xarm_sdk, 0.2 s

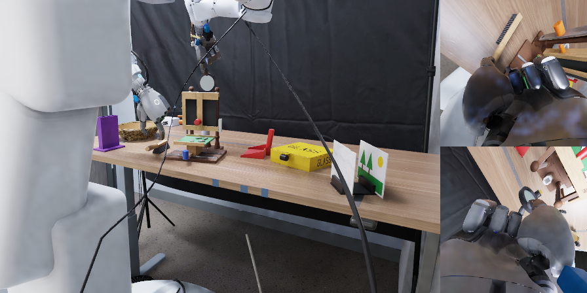R 615 114 306, 4 -24 -97, -97 -25 2, 9, tips -42 -157 231, -40 -172 231, -20 -146 137, 1 -147 132, 19 -153 122. L 390 211 86, 31 33 -89, 28 -93 -24, 41, tips -38 145 234, -36 194 235, -8 146 136, 12 148 131, 31 154 121. Camera -554 -615 336, 85 48 -23, 50 -87 1
right.set_servo_cartesian([614.7, 113.6, 305.9, 179.0, -14.2, -75.5])
right.set_gripper_position(85)
right.move_thumb(-42.3, -156.9, 230.6)
right.move_index(-39.8, -172.3, 231.4)
right.move_middle(-20.3, -145.7, 137.0)
right.move_ring(0.6, -146.8, 132.2)
right.move_little(19.5, -153.4, 121.9)
left.set_servo_cartesian([390.0, 211.5, 85.9, -164.9, -22.3, 11.1])
left.set_gripper_position(366)
left.move_thumb(-37.8, 144.6, 234.1)
left.move_index(-35.9, 194.4, 234.7)
left.move_middle(-7.9, 146.2, 136.4)
left.move_ring(12.5, 147.8, 130.6)
left.move_little(31.0, 153.5, 120.7)

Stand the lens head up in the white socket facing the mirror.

right.set_servo_cartesian([601.8, 113.1, 283.4, 178.8, -18.5, -74.4])
right.set_gripper_position(0)
right.move_thumb(-42.4, -156.5, 230.7)
right.move_index(-39.6, -171.8, 231.2)
left.set_servo_cartesian([397.7, 213.9, 68.2, -161.0, -22.5, 8.7])
left.set_gripper_position(389)
left.move_index(-35.9, 194.2, 234.7)
left.move_middle(-7.9, 146.3, 136.3)
left.move_ring(12.4, 147.8, 130.5)
